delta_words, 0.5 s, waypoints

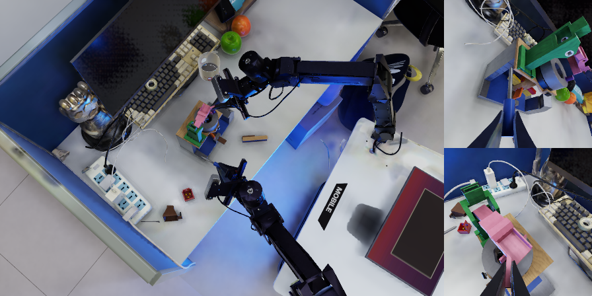R -19 1109 444, -80 52 -32, -36 1 93, 5. L -6 1169 267, -58 39 71, 32 -69 64, 11. Camera 1332, 0 96 27, 100 0 0

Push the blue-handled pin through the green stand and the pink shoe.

R tipaway 0 close 5 L right 10 up 47 away 47 tipaway 13 cw 1 tipright 5 close 11
